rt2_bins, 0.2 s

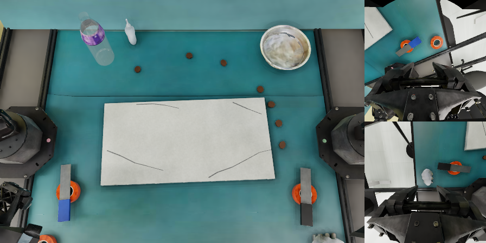R -267 -382 116, 2 28 -96, 100 -2 1, 60. L -200 373 143, 0 1 -100, -90 43 1, 61. Camera -172 3 792, 29 1 -96, 0 -100 -1

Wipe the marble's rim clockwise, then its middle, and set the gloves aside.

0 128 128 128 128 128 128 2 128 128 128 128 128 128 0
